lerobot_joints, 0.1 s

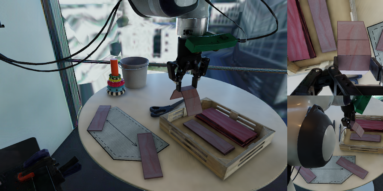R joints -9 23 1 -102 -1 127 -77, 650 -98 203, 2 -3 -100, -95 32 -3, 55. Camera 202 -431 463, 54 69 -47, 78 -62 -1
{"j1.pos": -9.3, "j2.pos": 23.3, "j3.pos": 1.3, "j4.pos": -101.8, "j5.pos": -1.5, "j6.pos": 126.6, "j7.pos": -77.4, "grip.pos": 63}

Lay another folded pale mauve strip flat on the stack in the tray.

{"j1.pos": -12.6, "j2.pos": 31.9, "j3.pos": 2.1, "j4.pos": -90.8, "j5.pos": 0.2, "j6.pos": 122.8, "j7.pos": -86.6, "grip.pos": 44}
